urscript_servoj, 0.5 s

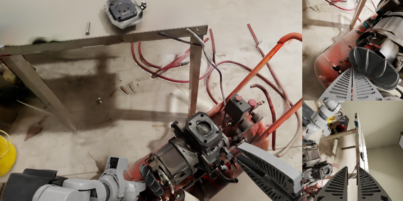R joints 41 -64 -130 -132 -3 -20 -18, 540 42 865, 63 73 -29, 33 9 94, 26. L joints 28 40 34 -61 -62 48 -5, 522 293 454, 33 -28 -90, 0 -95 30, 0. Camera 363 142 1353, 47 19 -86, 21 -97 -10
servoj([0.7121, -1.1224, -2.2605, -2.2968, -0.0594, -0.3417, -0.3203]) # right
rq_move(199) # right
servoj([0.4948, 0.6968, 0.5948, -1.0664, -1.0870, 0.8445, -0.0941]) # left
rq_move(255) # left

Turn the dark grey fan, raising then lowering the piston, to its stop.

rq_move(196) # right
servoj([0.6374, 0.7263, 0.5016, -1.2934, -1.1985, 0.8840, 0.0666]) # left
